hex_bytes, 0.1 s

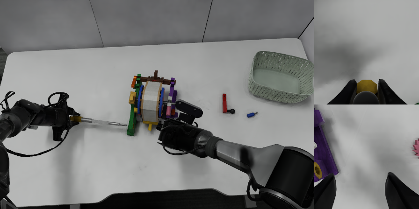R 65 773 259, 19 94 28, 89 -4 -46, 49. L -290 808 336, 31 90 31, 13 -37 92, 20. Camera 861, -2 90 43, 100 2 0

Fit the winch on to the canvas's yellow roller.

78D6E87F08818F974C7FC800800800800800800FFF
